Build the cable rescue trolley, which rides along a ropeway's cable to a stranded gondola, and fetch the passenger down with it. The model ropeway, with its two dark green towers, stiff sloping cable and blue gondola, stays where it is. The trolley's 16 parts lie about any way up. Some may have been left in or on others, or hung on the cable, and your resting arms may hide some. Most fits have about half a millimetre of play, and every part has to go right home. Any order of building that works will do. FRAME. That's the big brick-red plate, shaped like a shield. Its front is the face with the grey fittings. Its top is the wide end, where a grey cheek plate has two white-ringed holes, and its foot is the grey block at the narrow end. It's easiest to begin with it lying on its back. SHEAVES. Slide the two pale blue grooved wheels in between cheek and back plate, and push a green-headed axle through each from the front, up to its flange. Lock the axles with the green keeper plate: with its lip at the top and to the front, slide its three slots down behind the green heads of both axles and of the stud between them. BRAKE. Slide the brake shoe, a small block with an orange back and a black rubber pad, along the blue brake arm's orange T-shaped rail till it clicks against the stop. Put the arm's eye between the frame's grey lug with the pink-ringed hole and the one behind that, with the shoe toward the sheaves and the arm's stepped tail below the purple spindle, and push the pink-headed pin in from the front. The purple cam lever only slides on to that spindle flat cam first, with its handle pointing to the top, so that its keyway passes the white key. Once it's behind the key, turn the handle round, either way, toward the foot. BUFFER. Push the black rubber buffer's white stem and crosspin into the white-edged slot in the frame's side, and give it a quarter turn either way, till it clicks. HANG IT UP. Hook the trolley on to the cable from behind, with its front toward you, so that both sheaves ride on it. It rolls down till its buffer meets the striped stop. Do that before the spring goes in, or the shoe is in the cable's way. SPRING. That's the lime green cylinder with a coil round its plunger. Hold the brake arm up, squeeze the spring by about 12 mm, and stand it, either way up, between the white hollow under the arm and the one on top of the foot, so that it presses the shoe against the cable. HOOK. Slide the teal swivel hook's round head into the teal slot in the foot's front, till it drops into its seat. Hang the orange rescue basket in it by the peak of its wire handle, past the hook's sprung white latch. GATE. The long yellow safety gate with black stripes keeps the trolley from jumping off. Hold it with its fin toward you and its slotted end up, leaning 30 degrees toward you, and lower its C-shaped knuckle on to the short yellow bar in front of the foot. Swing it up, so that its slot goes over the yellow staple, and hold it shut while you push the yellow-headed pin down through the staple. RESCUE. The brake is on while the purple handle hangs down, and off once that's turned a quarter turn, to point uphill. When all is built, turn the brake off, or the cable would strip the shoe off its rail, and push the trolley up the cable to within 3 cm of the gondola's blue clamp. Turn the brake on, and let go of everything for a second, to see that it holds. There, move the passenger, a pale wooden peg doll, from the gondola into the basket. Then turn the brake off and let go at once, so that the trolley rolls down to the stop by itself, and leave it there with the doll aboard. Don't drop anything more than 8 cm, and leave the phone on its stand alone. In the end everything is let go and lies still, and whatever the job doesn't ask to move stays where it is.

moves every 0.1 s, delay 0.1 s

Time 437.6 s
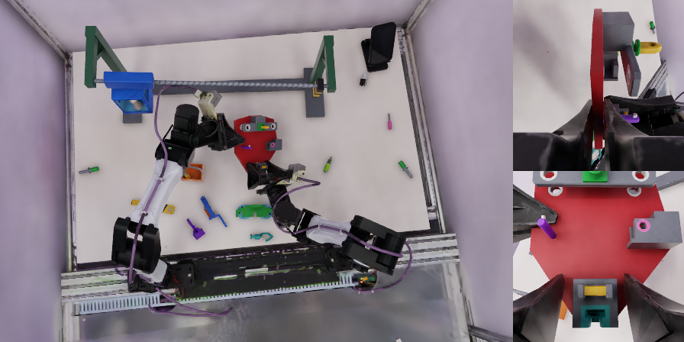C579 R499812315470506595580557521060 L487803330578550537560425474008

hold
hold
hold
hold
R500499500500500500460
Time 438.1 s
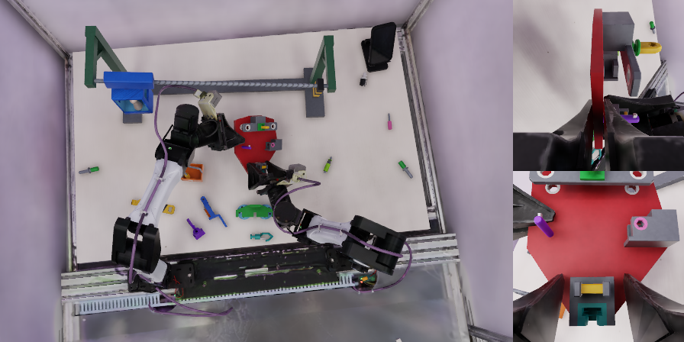C579 R499812315470507595580556521060 L487803330578550537560425474008

R500499500500500500460
R500499500500500500460
R500499500500500500463
R500499500500500500463
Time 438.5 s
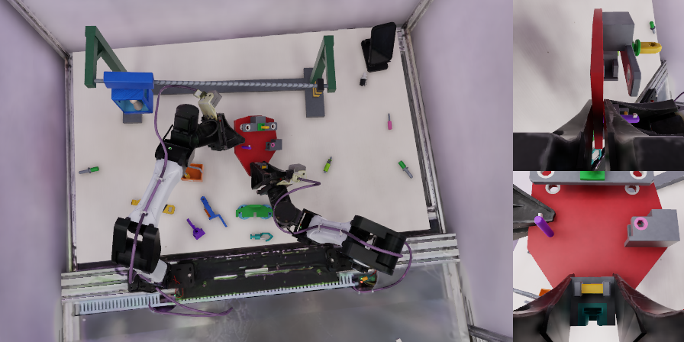C579 R499812315470507595580557521038 L487803330578550537560425474008

R500499500500500500463
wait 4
L500501500500500500520
L500501500500500500520
L499501500500500500518
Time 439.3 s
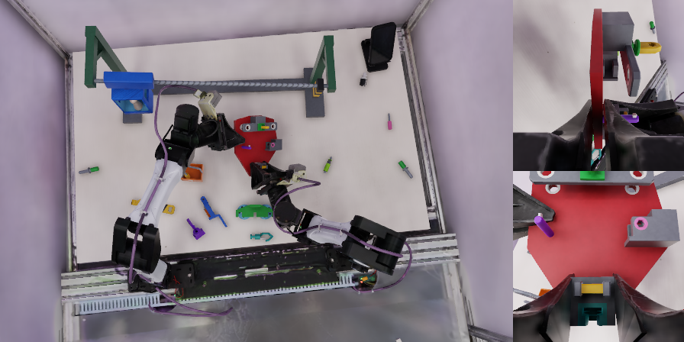C579 R500814315470509595582554520038 L488803330579549537560425473026

R498493501501500503490 L499502500
R498492501501500503490 L499502500
R498492501501500503490 L499502500
R498492501501500503490 L499502500
R497492501501500503490 L488495495
R498492501501500503490 L479490490
R497492501501500503490 L473486487
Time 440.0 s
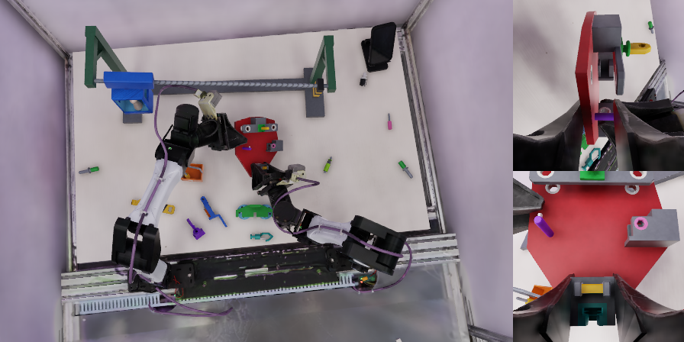C579 R500814315470509595582554520038 L487803330579549537560425473027

R498493501501500503490 L477488487
R498495501 L479491487
R498496501 L483498486497501502500
R498496501 L482502487496501502500
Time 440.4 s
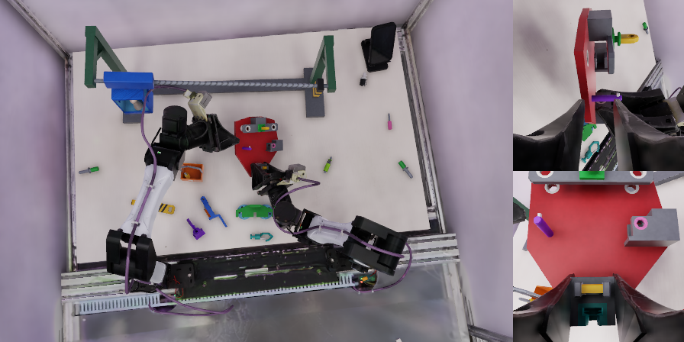C579 R500813315470509595581555520038 L482796328579547539559425471027

R498496501 L482502488496500502500
R498496501 L484503489496501502500
R498496501 L486504489496501502500
R498496501 L487505489496501502500
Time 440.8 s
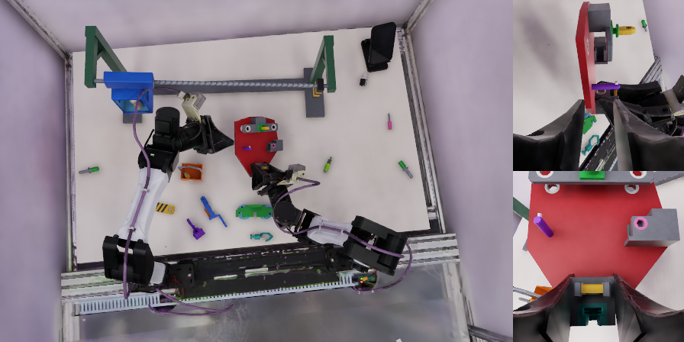C579 R500813315470509595581555520038 L478794326579547539559425471027

R498496501 L487504490496500502500
R498497501 L487502490496500502500
R499498501 L489504492496500502500
L491505493496500502500
